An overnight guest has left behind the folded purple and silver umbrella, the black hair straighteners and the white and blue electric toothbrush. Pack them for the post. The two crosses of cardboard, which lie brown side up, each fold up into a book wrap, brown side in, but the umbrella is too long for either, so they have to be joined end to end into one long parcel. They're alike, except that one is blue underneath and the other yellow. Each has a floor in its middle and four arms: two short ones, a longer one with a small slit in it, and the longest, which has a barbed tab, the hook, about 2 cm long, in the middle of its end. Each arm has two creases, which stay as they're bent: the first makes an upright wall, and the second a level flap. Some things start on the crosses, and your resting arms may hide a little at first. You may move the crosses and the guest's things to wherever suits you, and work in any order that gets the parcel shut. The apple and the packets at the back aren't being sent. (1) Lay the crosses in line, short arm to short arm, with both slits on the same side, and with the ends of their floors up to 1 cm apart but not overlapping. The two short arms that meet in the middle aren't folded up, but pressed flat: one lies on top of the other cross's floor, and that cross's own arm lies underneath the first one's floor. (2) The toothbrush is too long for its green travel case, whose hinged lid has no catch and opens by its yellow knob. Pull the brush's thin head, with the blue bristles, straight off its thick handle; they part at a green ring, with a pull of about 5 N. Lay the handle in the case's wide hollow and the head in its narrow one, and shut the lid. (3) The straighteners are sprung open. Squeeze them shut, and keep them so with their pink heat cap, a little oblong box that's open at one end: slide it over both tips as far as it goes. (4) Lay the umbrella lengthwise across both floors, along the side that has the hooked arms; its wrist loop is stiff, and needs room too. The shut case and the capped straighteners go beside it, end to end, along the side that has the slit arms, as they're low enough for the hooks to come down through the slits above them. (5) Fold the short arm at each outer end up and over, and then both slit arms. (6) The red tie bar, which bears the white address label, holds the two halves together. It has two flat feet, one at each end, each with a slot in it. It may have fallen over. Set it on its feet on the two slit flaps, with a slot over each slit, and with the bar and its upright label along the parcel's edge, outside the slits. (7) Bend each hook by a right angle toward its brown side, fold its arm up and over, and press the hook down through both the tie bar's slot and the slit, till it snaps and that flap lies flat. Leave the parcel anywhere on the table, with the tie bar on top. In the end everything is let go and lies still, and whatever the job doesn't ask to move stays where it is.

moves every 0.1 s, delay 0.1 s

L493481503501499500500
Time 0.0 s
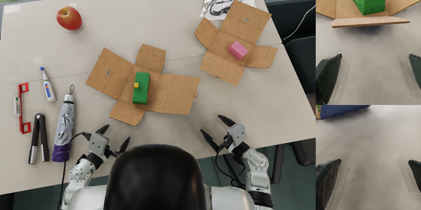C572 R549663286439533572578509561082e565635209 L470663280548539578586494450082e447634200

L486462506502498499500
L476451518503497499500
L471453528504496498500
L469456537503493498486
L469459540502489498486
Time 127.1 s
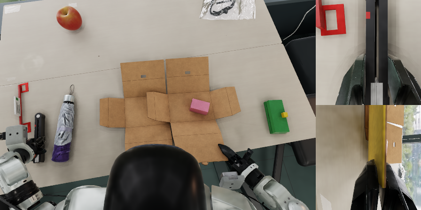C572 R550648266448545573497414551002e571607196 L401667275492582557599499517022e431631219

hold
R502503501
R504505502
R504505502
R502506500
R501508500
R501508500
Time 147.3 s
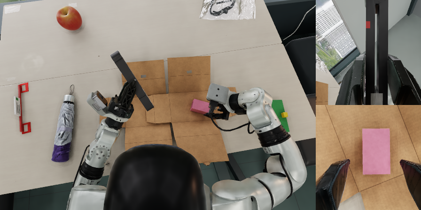C572 R545657300450585515531502595061e579618248 L489609304545448572520427435022e450648231

L511495501505504493490
L511495501505504493490
L511494500505504493490
L510495500504503495490
L508496499503503497490
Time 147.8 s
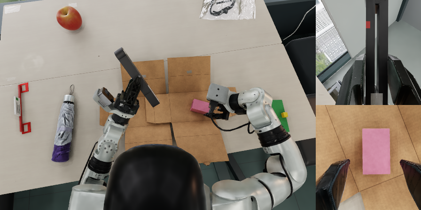C572 R545657300450585515531502595061e579618248 L492607306542440568511429430022e454649235

L506496497502502498490
L505496497501502498490
L504496497501502498490
L504496497501502498490
L504496497502502498490
L504496497
L502497498
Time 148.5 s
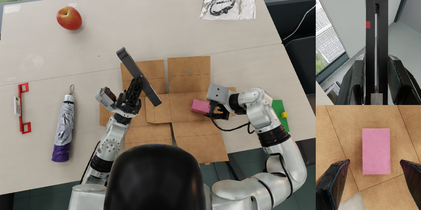C572 R545657300450585515531502595061e579618248 L494607306542438567509430429022e455650235

L501499499
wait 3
R498506501499499501500
R497511502499498501500
R496512503499498501500
R497510503
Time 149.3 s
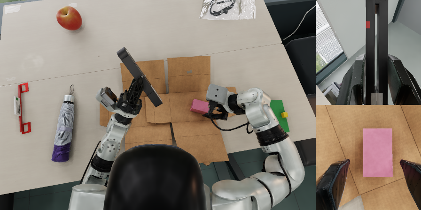C572 R545659300448585513530504595061e578619249 L494607305542438566508430429022e455650236

R498509502
R499508502
R499507502
R499508501
R498509501
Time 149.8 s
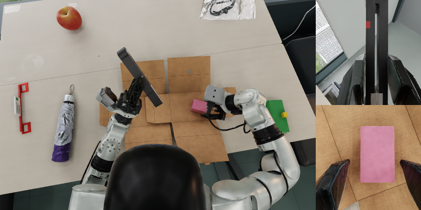C572 R544662300448584513530504595061e577621249 L494607305542437566508430429022e455650236

R498507500
R499504500
R499502500
R499501501500499500465
R499501501500499500465
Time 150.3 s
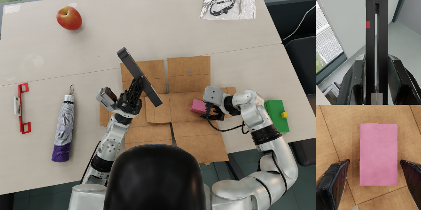C572 R544665300448584513530504595054e577622249 L494607305542437566508430429022e455650236

R499501501500499500479
R499500500500500500491
R499500500500500500491
R499500500500500500491
hold
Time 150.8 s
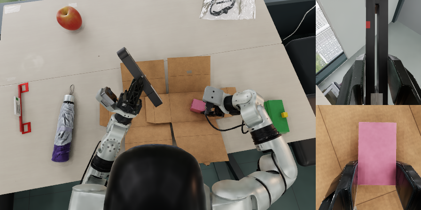C572 R544665301448585513530504595037e577622249 L494607305542437566508430429022e455650236

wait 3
R497483496499501503490
R494465492497502506490
R488460484494504514490
R483466478492506519490
R480471475491507521490
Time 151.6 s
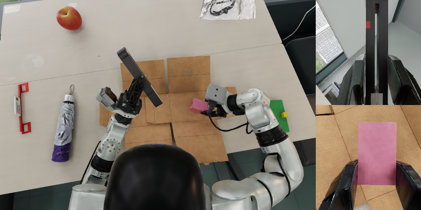C572 R541656297441580511532511594037e578620247 L494607305542437566508430429022e455650236

R481471476492507521490
R481473478492507521490
R480474479492506521490
R479477481492504522490
R480480483491502522490
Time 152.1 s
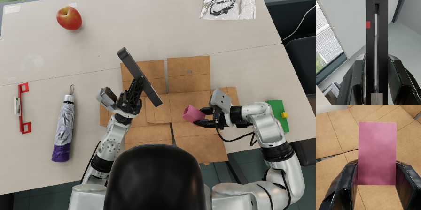C572 R532647286420559508535535587037e579623240 L494607305542437566508430429022e455650236

R481483486491501522490
R481485487490500522490
R480488489490499522490
R480490490490497522490
R481492492490496522490
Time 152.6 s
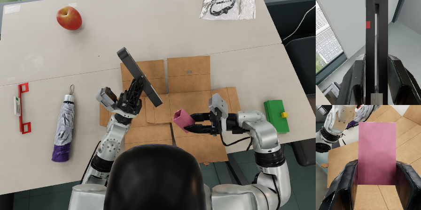C572 R523641281405531503521555581037e575630237 L494607305542437566508430429022e455650236

R481494492490495522490
R480492495490495522490
R480490497491496520490
R484491498493497515490
R484487503495497510490
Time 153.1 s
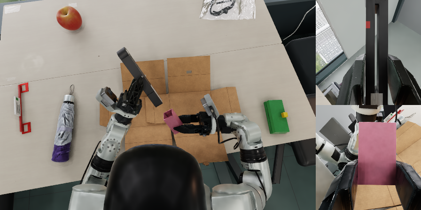C572 R514638279400501496498568573037e569637239 L494607305542437566508430429022e455650236

R481482510496497508490
R486486507497498506490
R494495501497499503490
R498499497
R499498497
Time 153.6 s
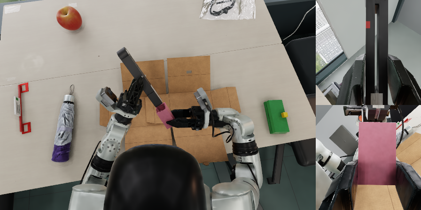C572 R508634282400493495492570571037e565639243 L494607305542437566508430429022e455650236

R499498497
R499498497
R499498498
R499499498
hold
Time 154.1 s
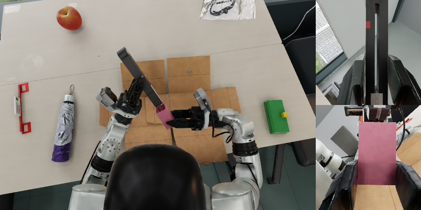C572 R508633282400492495491570570037e565639243 L494607305542437566508430429022e455650236

hold
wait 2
R500499502500498500490
R500498504
R501499507501497499490
R501500508501497499490
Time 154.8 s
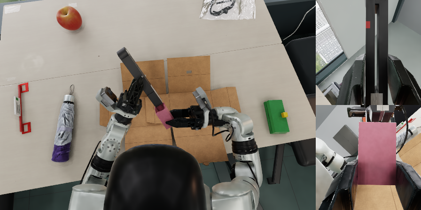C572 R508632282401491492488570571037e565639244 L494607305542437566508430429022e455650236

R501502506
R501503504
R501502502
R501502502
R501501502
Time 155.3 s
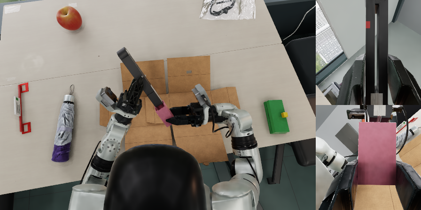C572 R508632283401491489486570570037e565638247 L494607305542437566508430429022e455650236

R501501502
R501501502
hold
hold
hold
hold
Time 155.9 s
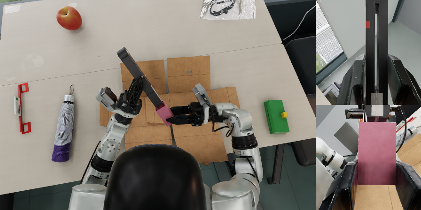C572 R508632284401492490487570571037e565637247 L494607305542437566508431429022e455650236

R499497502500501499490
R498495504
R496494505
R495492504
R494492504
R494492505
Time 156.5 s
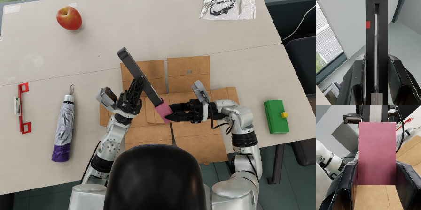C572 R507631286401494491489569571037e565637249 L494607305542437566508431429022e455650236

R496495503
R498498501
hold
hold
hold
hold
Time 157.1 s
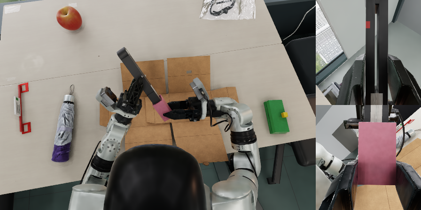C572 R506629287401494490489569571037e564637251 L494607305542437566508431429022e455650236

hold
hold
R496495504
R492490508
R489487511
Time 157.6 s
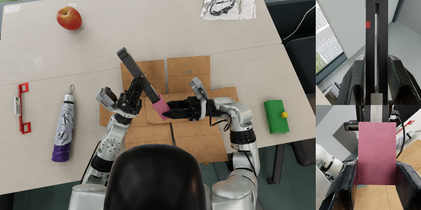C572 R505628288401493491488570571037e563636252 L494607305542437566508430429022e455650236

R490486511
R491488510
R492489510
R493491508
R494492507
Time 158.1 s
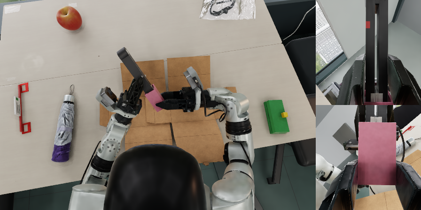C572 R501623292401493491488570571037e560635258 L494607305542437566508430429022e455650236

R496495504
R498497502
R499498501
R499498501
R499497501
R499497501
R499498501
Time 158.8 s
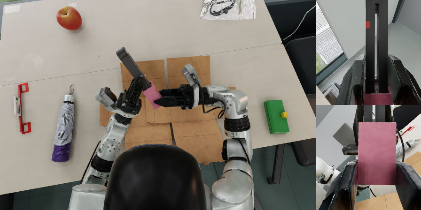C572 R500622294401493490488570570037e559634260 L494606305541437566509431429022e455650236

R499498501
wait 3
R499497502
R497496503
R498496502
R499497502 L502501499
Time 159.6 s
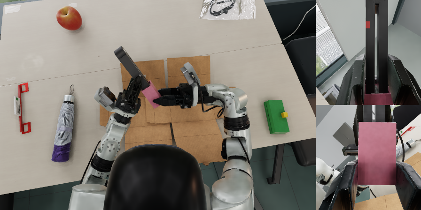C572 R499621294401493490488571570037e558633261 L493606306540437566509431428022e455650236

R500498502 L503501499
R500498501 L503502499
R500498501 L503502499
R500498501 L503501499
R500498501 L503501499
R500498501 L503501499
R500498501 L503502499
R500498501 L503502499
L503502499
L503502498
L503502499
L504502499
R499506500494500500490 L501511501493501500490
R499513500488499500490 L499519504487501500490
R497517500484499500490 L498526505483501500490
R497518501483499499490 L498527506482501500490
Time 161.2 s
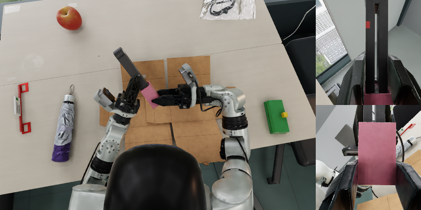C572 R498623294401493490488576564037e557634261 L492609307539442572510425434022e455650234

R497518502483499498490 L497527506482500499490
R497518502483498499490 L497527505482500499490
R496518502483498499490 L497527505483500499490
R496518502483498499490 L497527504483500499490
R496518502483499498490e501496503 L497527504483500499490
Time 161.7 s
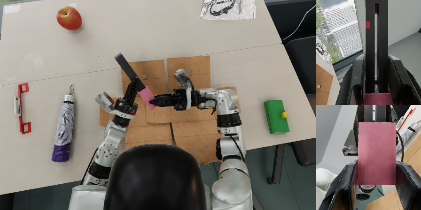C572 R496631294401491490487590542037e554635261 L489621310536462585509411456022e455650230

R496518502483499498490e502495504 L497528503482501499490
R497516502484499499490 L498525502484501499490
R497514502486499499490 L498522502486501499490
R498512502489499499490 L499518501488501499490
R500508501493499499490 L501512500492501499490
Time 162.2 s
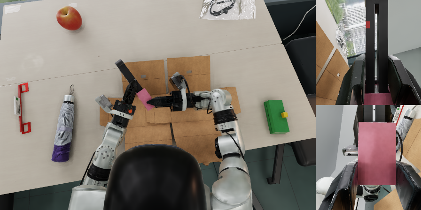C572 R494637295401490490489597520037e554634263 L487631313534482592509403478022e454649228

R500508501494499499490 L501511499494501500490
R500508501495500499490 L502510499494502500490
R500508501494500499490 L501511499493502499490
R500508501494500499490 L501511499493502499490e506502496
R500508501494499498490e503494504 L501511499493501499490e508502496
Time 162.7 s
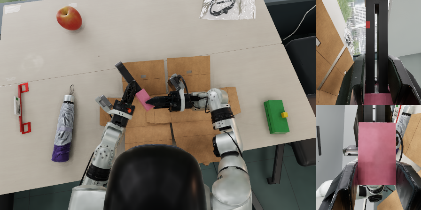C572 R493640295401489490488599511037e552633264 L486635313533490594508401486022e454649228

R501508501495500498490e503494504 L502511499494501500490
R501506501496500499490 L503507498496502501490
R501504500 L503505498
R502502500 L504502498
R502501500 L504501498
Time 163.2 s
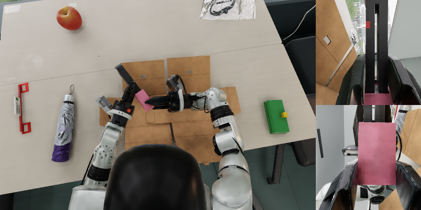C572 R493641295401490490489599506037e552631266 L485638314533495594508401492022e455650227

R502501500 L504501497
R502501500 L504501497
R503501500 L504501498
R503501500 L504501497
R503501500 L504501497
R502501500 L504501497
R502501500 L504501498
R503501500 L504501498
R503501500 L504501498
R502501500500500500520 L504501497
R502501500500500500520 L504501497
R503502497498499500512
R502504495497498499500 L495498502
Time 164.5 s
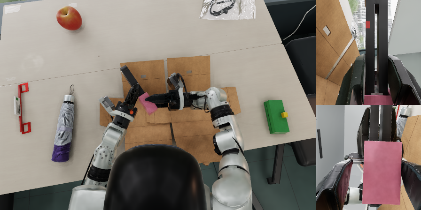C572 R493641297401489492489599508055e552631266 L488639312537497593508401493022e455650227

R501504496 L496499501
R501504497 L498499501
R511504500 L498499501
R520504501
R526505502
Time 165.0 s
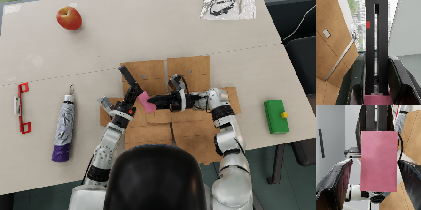C572 R496642296401489490489599506055e554631266 L487638313536496593507401493022e455650227

R526503502
R527501503504504494508
R529500504507509488508 Le507502499
R529495504510511486505 L514500507494506500490e507503513
R528490505511511486500 L527501514489512501490
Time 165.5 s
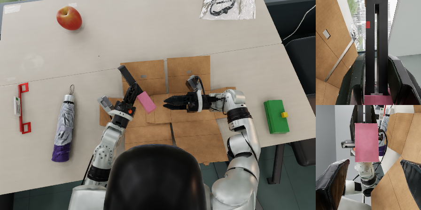C572 R509644297400501497501600510063e562628262 L487638313536497593507400494022e456650229

R530490505511511486500 L534504516486517504490
R531491505511511486500e527487480 L533509514485518506490
R533493504511511486500e526483480 L531510511486519508490e504494537
R532494504511510486500 L529510509488520509490e509493535
R531496502510510486500 L523509507492520511490
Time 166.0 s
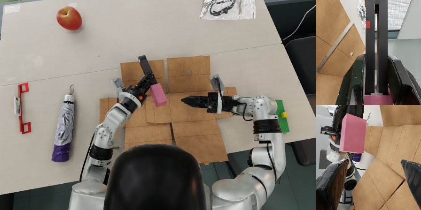C572 R524644298405526516529593521063e574624253 L501637320558515580516402507022e457648245

R535494505510511484500 L519508506494520512490
R538495504510511484500 L516508504496520512490
R539495504510511484500 L514507502497520512490
R541498503510510483500 L510508500498519513490
R543499504509510482500 L509506499499519512490
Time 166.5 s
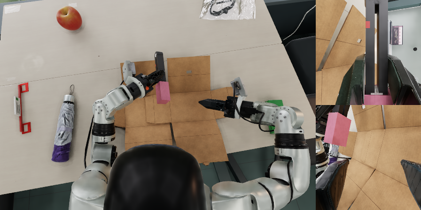C572 R541644298418546533555580525063e580618243 L509640322574532559537407504022e462643259

R530498504507507487500 L506505498500514508490
R531498503507507488500 L505504498500513508490
R536500502507508486500 L505503498501514509490e503482518
R534500503506507487500 L505502498501512508490e506484516
R533499503506507487500 L504504497501513507490
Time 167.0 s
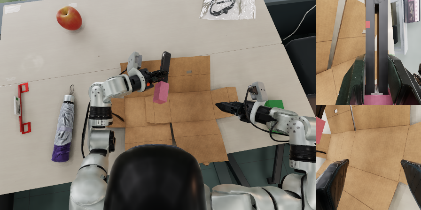C572 R556646297433560545573565523063e583613236 L511641322579544543551414493022e462635268

R539501501505507485500 L502503498502514509490
R537501501505507486500 L502502498502513509490
R538500502505506486500 L503505495501513509490
R541502500505507485500 L502504495502513508490
R542503499504507484500 L501503497503512508490
